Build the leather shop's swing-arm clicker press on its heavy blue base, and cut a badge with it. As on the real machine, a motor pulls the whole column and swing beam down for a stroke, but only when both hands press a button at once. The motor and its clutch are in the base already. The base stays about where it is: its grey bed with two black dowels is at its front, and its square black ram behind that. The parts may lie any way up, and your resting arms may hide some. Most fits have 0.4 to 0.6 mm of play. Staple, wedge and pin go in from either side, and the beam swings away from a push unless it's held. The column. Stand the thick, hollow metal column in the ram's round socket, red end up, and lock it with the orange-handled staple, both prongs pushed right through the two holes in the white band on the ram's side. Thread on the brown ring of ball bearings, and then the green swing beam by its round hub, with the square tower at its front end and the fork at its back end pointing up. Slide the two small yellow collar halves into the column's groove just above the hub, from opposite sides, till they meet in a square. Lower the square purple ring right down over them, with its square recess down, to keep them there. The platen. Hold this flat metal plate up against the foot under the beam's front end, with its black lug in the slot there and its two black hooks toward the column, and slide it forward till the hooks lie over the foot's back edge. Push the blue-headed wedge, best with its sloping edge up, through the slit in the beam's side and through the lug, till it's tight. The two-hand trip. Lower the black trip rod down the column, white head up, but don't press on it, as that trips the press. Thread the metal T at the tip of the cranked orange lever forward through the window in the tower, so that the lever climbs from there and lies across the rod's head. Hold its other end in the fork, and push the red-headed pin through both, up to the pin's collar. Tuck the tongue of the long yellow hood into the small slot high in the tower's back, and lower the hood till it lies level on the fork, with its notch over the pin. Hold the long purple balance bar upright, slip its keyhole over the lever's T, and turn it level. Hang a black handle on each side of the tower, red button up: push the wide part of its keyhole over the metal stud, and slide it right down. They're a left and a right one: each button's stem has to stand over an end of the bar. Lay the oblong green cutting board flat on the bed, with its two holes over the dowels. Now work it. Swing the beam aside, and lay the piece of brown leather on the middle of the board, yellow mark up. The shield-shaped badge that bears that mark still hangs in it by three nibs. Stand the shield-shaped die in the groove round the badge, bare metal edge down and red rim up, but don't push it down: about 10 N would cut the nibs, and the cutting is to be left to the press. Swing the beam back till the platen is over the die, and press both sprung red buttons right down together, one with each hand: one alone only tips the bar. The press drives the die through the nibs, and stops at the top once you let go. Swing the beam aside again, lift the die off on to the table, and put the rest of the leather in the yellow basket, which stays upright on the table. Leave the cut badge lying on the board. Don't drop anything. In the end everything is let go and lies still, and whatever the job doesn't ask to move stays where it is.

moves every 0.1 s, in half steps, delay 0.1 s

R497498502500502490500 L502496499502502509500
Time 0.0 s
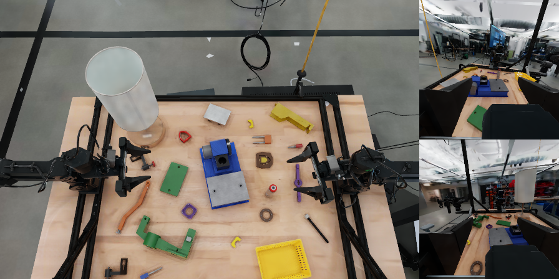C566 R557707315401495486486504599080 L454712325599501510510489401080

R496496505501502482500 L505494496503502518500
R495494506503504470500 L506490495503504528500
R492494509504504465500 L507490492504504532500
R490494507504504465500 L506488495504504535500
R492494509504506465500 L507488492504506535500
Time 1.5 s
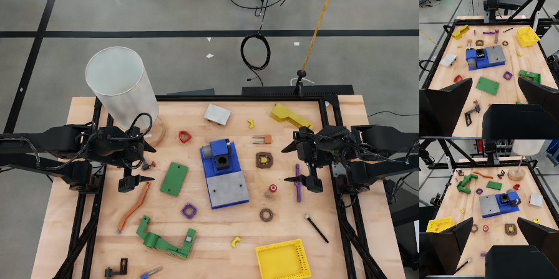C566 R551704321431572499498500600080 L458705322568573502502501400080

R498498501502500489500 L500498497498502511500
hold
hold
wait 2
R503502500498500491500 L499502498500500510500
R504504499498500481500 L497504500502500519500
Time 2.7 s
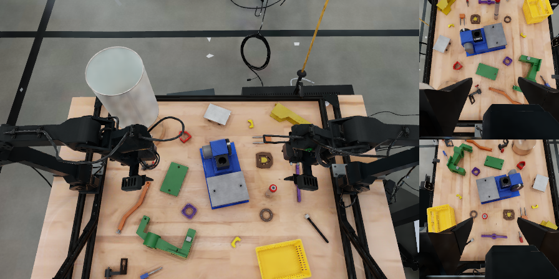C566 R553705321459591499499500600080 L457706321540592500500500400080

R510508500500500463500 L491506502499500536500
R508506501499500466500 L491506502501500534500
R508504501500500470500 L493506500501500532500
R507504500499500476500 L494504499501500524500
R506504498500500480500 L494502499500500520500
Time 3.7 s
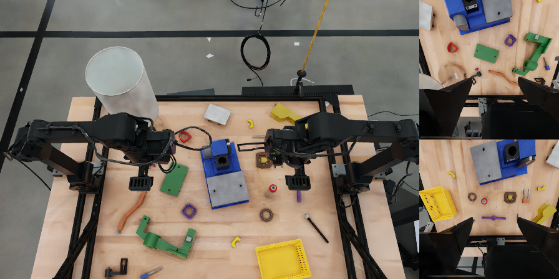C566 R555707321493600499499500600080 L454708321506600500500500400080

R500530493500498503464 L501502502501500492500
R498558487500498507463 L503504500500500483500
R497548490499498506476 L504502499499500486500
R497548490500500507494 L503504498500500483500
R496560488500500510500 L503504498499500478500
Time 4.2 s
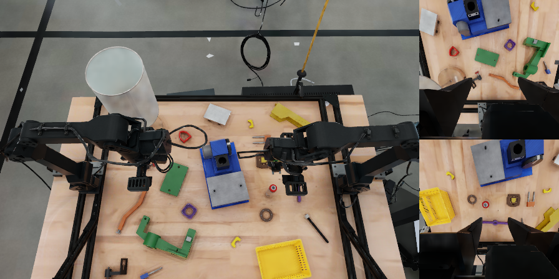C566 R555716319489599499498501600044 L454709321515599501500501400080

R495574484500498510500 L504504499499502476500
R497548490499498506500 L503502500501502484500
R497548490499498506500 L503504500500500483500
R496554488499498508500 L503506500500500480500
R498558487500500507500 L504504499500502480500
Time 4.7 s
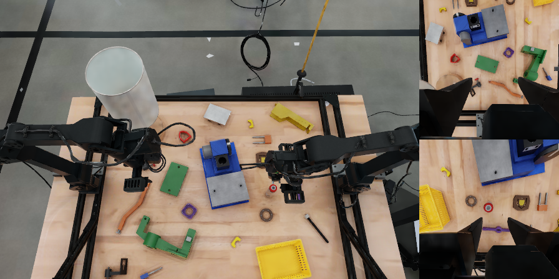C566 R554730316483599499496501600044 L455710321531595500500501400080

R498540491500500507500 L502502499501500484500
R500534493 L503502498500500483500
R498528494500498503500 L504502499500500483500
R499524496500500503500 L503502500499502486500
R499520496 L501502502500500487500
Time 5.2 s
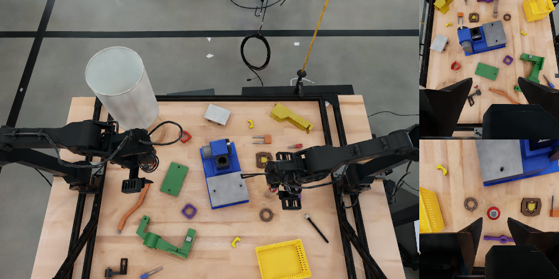C566 R553740314478598498495501600044 L456710321545589500499501400080

R499516496500500503500 L502502499500500490500
R500514497 L502502499500500490500
R502508499
L502502499500502483500
L504504499500502470500
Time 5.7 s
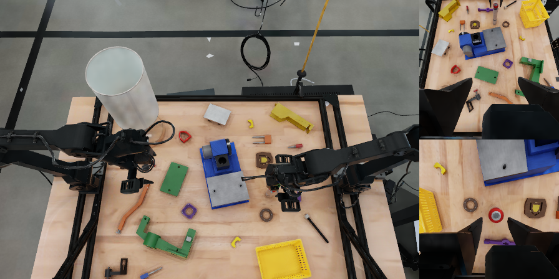C566 R553743313477597498495501600044 L456711321553585500499501400080

L506506501501500464500
L506504498500500467500
L503504498500502473500
L502504499500502477500
L501502502502500489500
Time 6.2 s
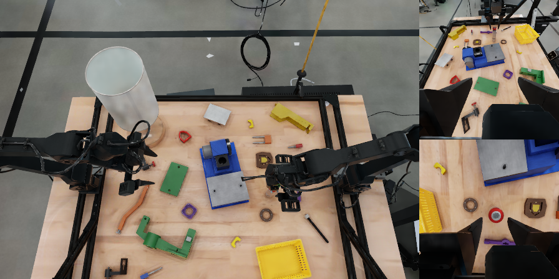C566 R553743313477597498495501600044 L458712321574568500499501400080

hold
hold
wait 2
R496518501
R490530500
R493526500
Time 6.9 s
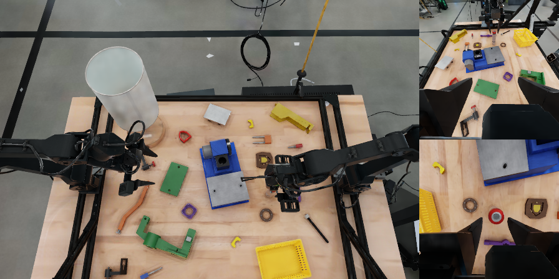C566 R553745313477597498495501600044 L458712320576565500499502400080

R494520499
R494520499
R496520501
R496516501
R497510500
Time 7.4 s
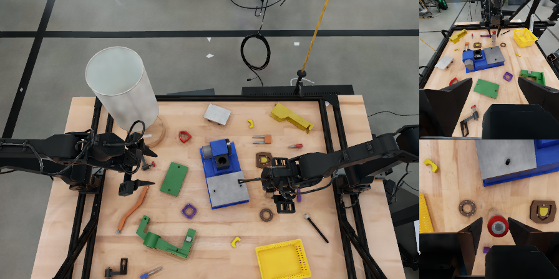C566 R551750313477597498495501600044 L458712320576565500499502400080

R499510498
R497510500
R497510500
R497508500
R500506500
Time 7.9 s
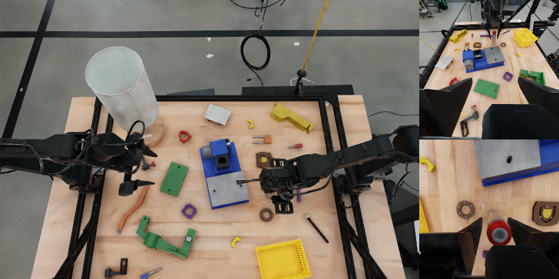C566 R551752313477597498496501600044 L458712320576565500499502400080

hold
hold
hold
hold
R500502500500500500460
R500502500500500500460
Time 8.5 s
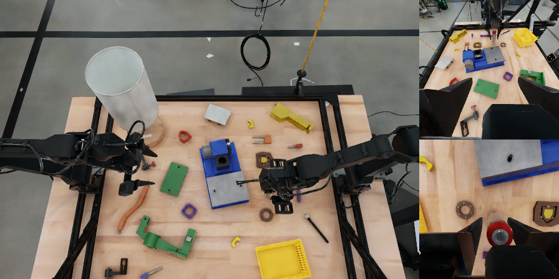C566 R551753313477597498496501600037 L458712320576565500499502400080

R500500500500500500470
R500500500500500500476
R500500500500500500476
R500500500500500500476
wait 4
R500482500
R500462500
R474444515
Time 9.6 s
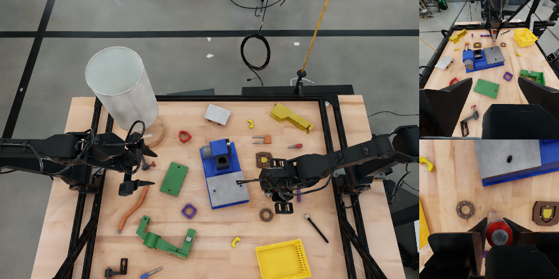C566 R551751313477597498496501600026 L458712320576565500499502400080

R450438530
R438448537500496500490
R441464534500494500490
R440470533500494500490
R464480519
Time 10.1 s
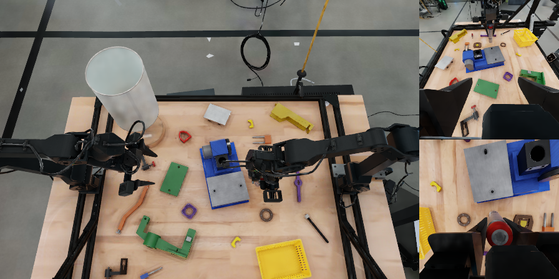C566 R538739321477597498493501600026 L458712320576565500499502400080

R466480521500496500490
R453476527500494500490
R439468535500492500490
R463480520
R464480519500494503490
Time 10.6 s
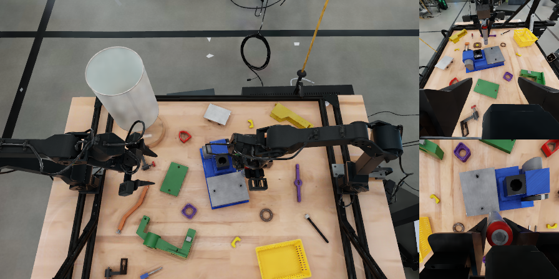C566 R527734327478598497489500599026 L458712320576565500499502400080

R453476527500492503490
R442470533500490503490
R448474531500490500490
R456482525500490500490
R466486521500492500490
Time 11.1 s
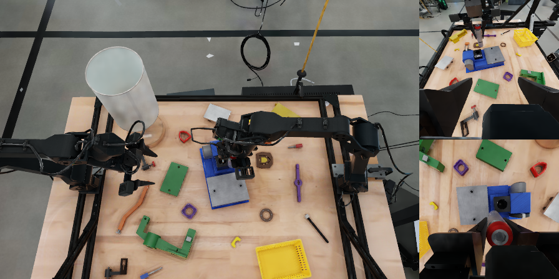C566 R515729334478597495482501598026 L458712321576565500499502400080

R472488516
R477490512500496500490
R486492505
R492504503
R492512503
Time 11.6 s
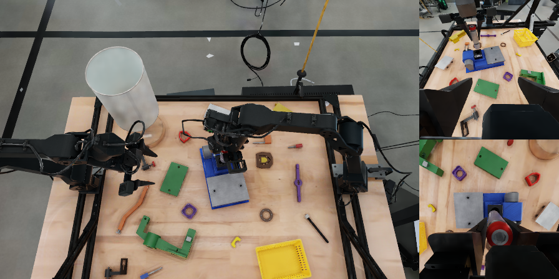C566 R510727337478597494478501598026 L458712321576565500499502400080

R494512505
R495508504500498503490
R497508502
R496508501
R496508501
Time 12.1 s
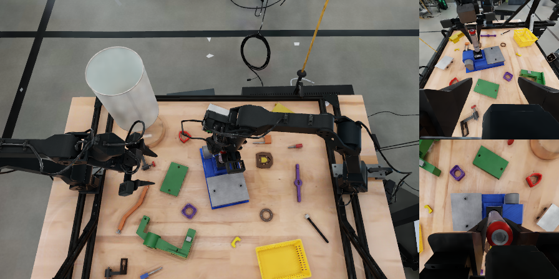C566 R509730338477597494477501597026 L458712321576565500499502400080

R497506502
R498504501
hold
hold
hold
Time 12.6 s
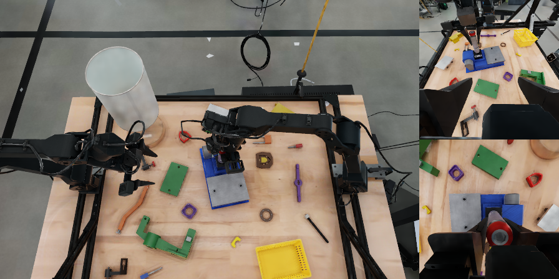C566 R508731338477597494477501597026 L458712321576565500499502400080

hold
R500502500502498499490
R503506500
R503504500
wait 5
R498504501
R500510500
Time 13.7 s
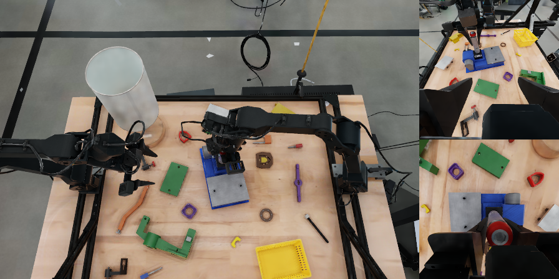C566 R509732338478597494476500597026 L458712321576565500499502400080

R501510502
R501510502
R500510500
R500510500
R501506502
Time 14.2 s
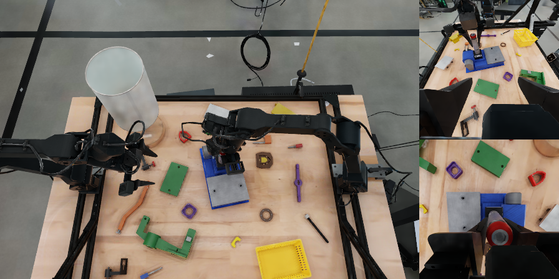C566 R509734338478597494476500597026 L458712321576565500499502400080

hold
hold
hold
R500512500
R500522500
R499518498
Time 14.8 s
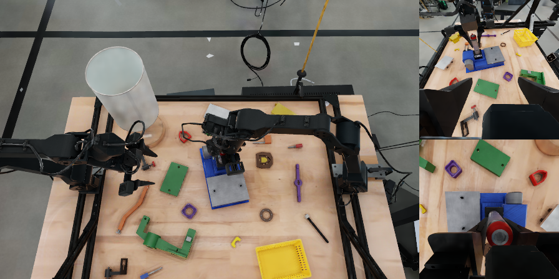C566 R509736338478597494476500597026 L458712321576565500499502400080

R499516498
R500514500
R500516500
R500510500
R500510500
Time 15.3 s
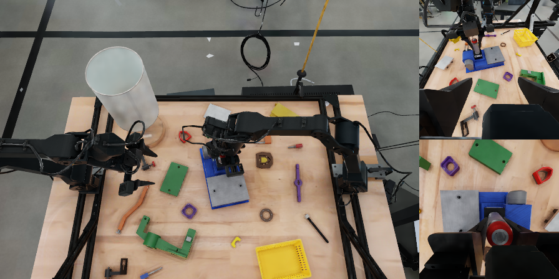C566 R509739338478597494476500597026 L458712321576565500499502400080

R498508501
R500512500
R499510498
R499512498
R500506500
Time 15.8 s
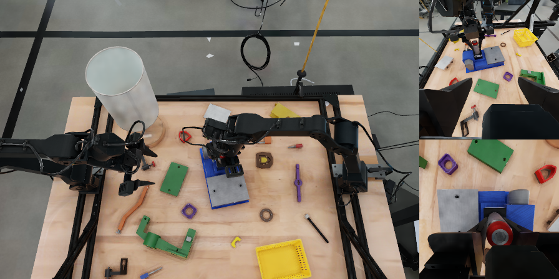C566 R509742338478597494476500597026 L458712321576565500499502400080

R500504500
hold
hold
R500502500500500500525
R500502500500500500525
R500502500500500500521
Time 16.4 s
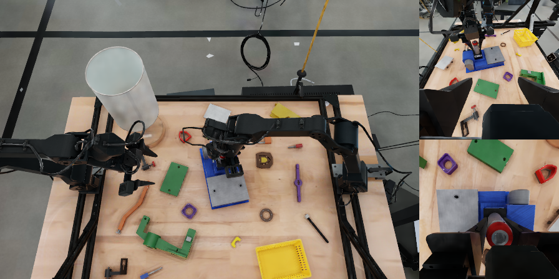C566 R508742338477597494476500597037 L458712321576565500499502400080

hold
hold
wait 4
R508474501
R516448505
R537460520
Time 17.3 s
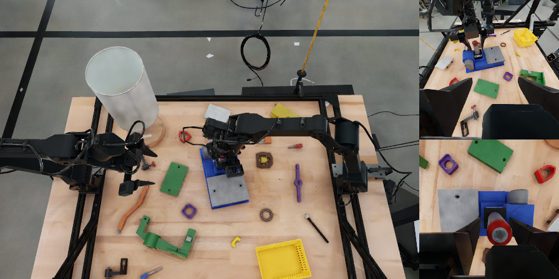C566 R509739338478597494476500597049 L458712321576565500499502400080

R554492532500502497500
R545508527
R545512527
R553518531502502499500
R559526536
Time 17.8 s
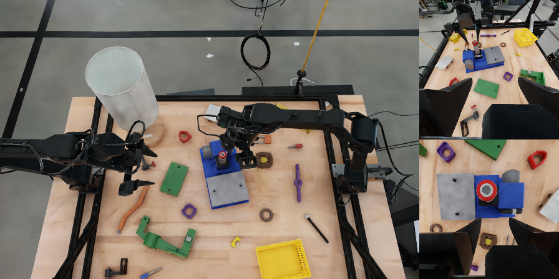C566 R521737345479598495477500597049 L458712321576565500498502400080

R558526537500506497500
R558524537500508497500
R558524534500506497500
R558524534502506499500
R559526536502508499500
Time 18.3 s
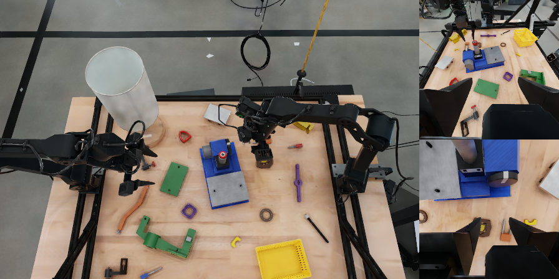C566 R536744354481598496482500598049 L458712321576565500499502400080

R559526536500508497500
R554522532499508498500
R546518528499508498500
R535516524500506500500
R529512518500506500500
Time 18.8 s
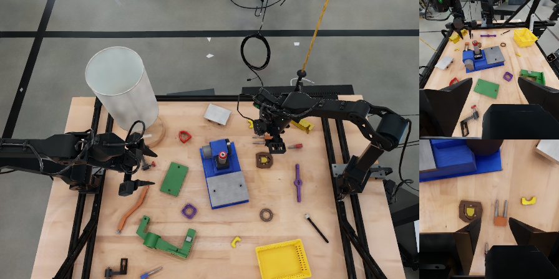C566 R549749362482598498489501599049 L458712321576565500499502400080

R521508512
R516508508499504498500
R513506508
R512506509
R510504507500502500500
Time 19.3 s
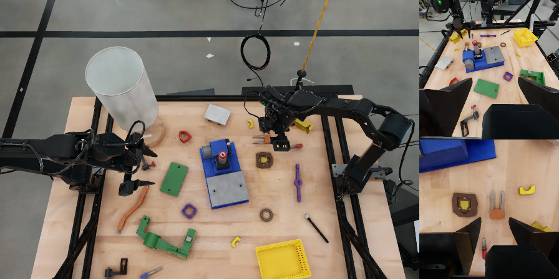C566 R554751365483599498492501600049 L458712321576565500498502400080

R509504506
R506502505500502500500
R508502504
R508504504500502500500
R506504505
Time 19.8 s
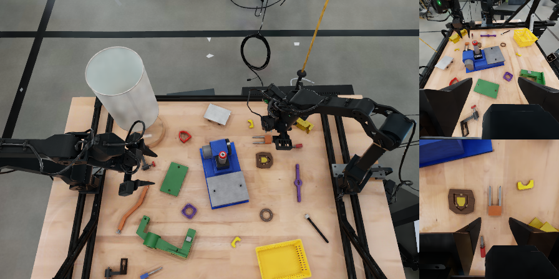C566 R556752367483599498494501600049 L458712321576565500498502400080

hold
hold
hold
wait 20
R497516500
R494528499
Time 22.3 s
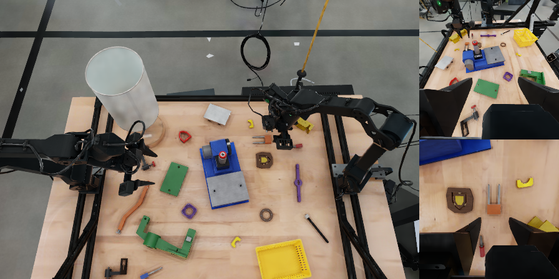C566 R557753367483599498495501600049 L458712321576565500498502400080

R496528498
R494520499
R494520499
R497518500
R498514501
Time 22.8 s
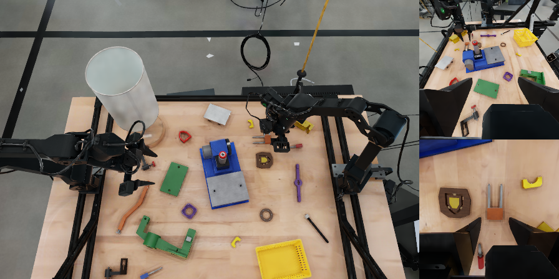C566 R555758367483599498494501600049 L458712321576565500498502400080

R497510500
R499510498
R499510498
R499512498
R498510501
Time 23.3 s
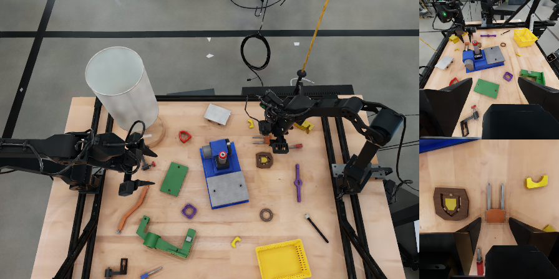C566 R555761367483599498494501600049 L458712321576565500498502400080

R500508500
hold
hold
hold
hold
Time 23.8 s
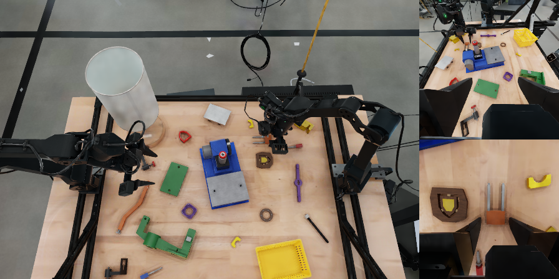C566 R555762367483599498494501600049 L458712321576565500498502400080

R500500500501500502460
R500500500501500502460
R498498501500500500464
R500498500500500500470
R500498500500500500470
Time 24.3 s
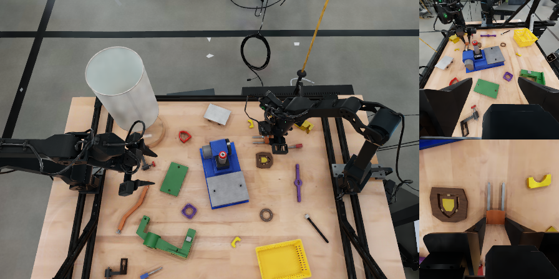C566 R555762367483598498494501600032 L458712321576565500498502400080

R500500500500500500470
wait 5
R500480500
R500462500
R479446476501494502490
R463442450500488503490
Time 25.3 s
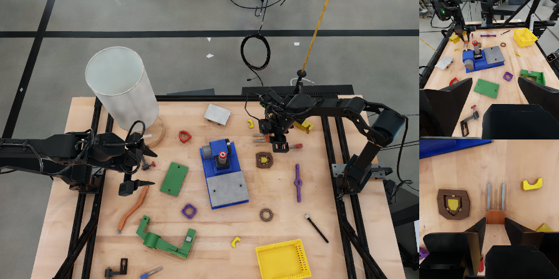C566 R554757366483598498493500600032 L458712321576565500498502400080

R453452443501486504490
R455466446501488504490
R455474446499488506490
R473482468500492503490
R476486471500494503490
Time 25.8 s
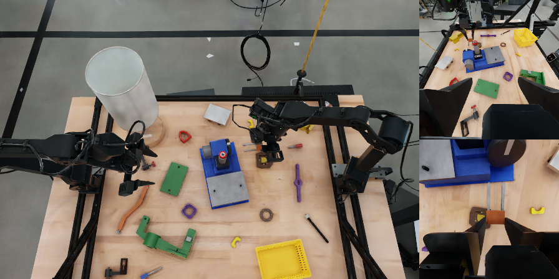C566 R543748353479598497483500599032 L458712321576565500498502400080

R473486468500494503490
R469484466500494503490
R477486472498494501490
R484490479
R485496486
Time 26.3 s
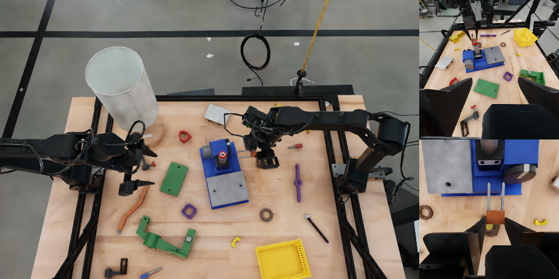C566 R538744346478597495478500597032 L458712321576565500498502400080

R484502492
R485504494
R488504497501498502490
R489502496
R492502496
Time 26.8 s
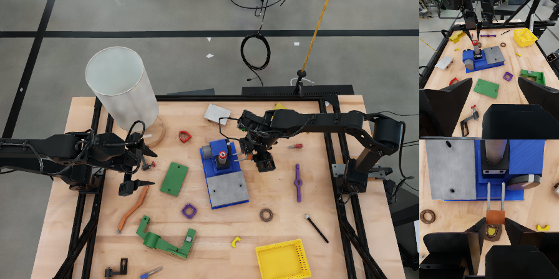C566 R534745344477597495477500597032 L458712321576565500498502400080

R492502496
R490500497
R493500498
hold
hold
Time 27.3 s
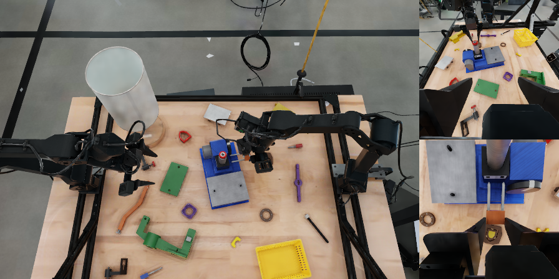C566 R532745344477597495477499597032 L458712321576565500498502400080

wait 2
R497502500499498498490
R493500498
R492500496500496500490
R492500496
R494498499
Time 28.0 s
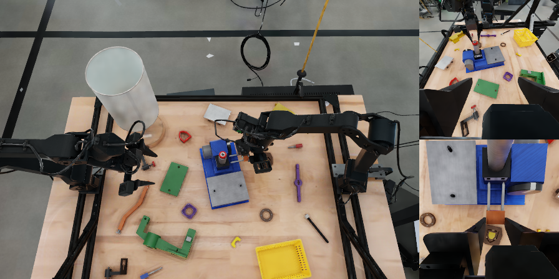C566 R531745343478597494476500597031 L458712321576565500498502400080

R497498500
hold
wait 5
R494498499
R492498499497498500490
R492498499
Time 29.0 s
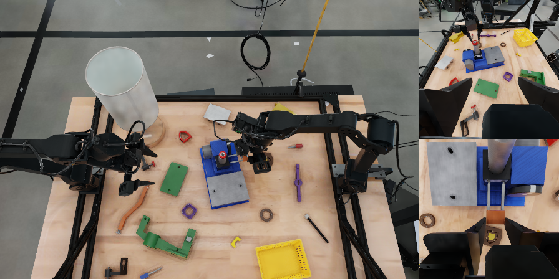C566 R530745343478597494475500597031 L458712321576565500498502400080

R492500499
R490500497
R490500497
R494500499
hold
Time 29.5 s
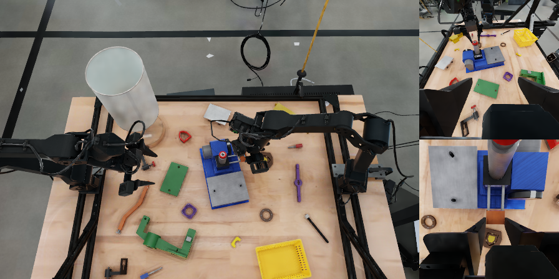C566 R529745343478597493474501597031 L458712321576565500498502400080

hold
hold
R488498497
R478498494
R474500495
R475498494
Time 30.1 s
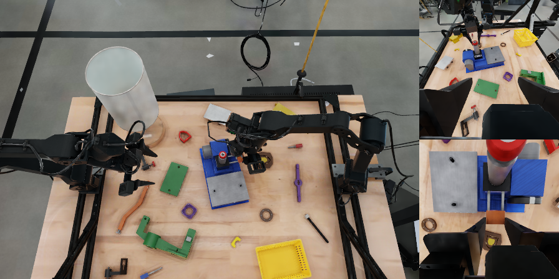C566 R526745342478597493474501597031 L458712321576565500498502400080

R485498496
R488500497
R482500496
R482498496
R489500496
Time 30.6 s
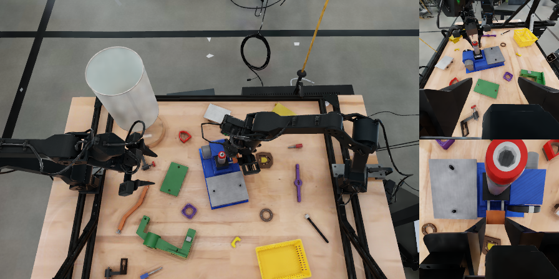C566 R522745341479598493474501597031 L458712321576565500498502400080

R490500497
R490500497501500502490
R489500496
R488498497
R489500496
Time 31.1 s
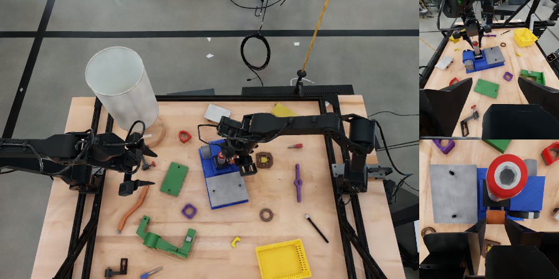C566 R519745341478597494474500597031 L458712321576565500498502400080

R493498498
hold
hold
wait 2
R500500500500500500515
R500500500500500500515
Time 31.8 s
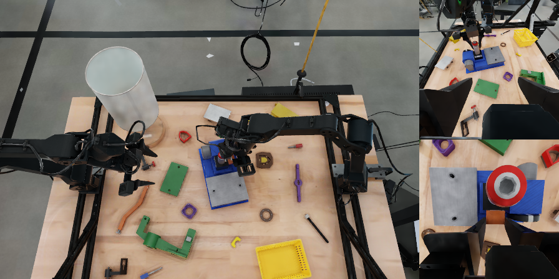C566 R518745340478597494474500597032 L458712321576565500498502400080

R500500500500500500513
hold
hold
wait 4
R506476501
R512452503
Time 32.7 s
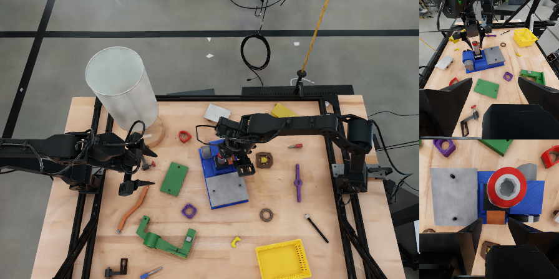C566 R518745340478597494474500597045 L458712321576565500498502400080

R526464485492492506500
R538488464482482513500
R543512451479476518500
R540522450480476520500
R540528450481476522500
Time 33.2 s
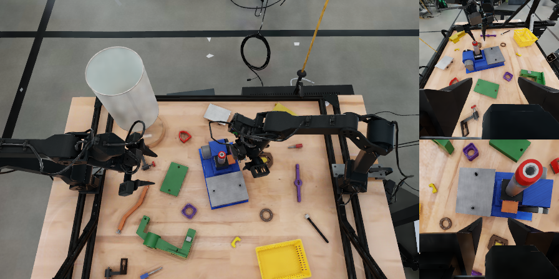C566 R526740333470593480463508593045 L458712321576565500498502400080

R540528450481476522500
R540526450481476522500
R539524451481476522500
R539524451482476523500
R539524451485478524500
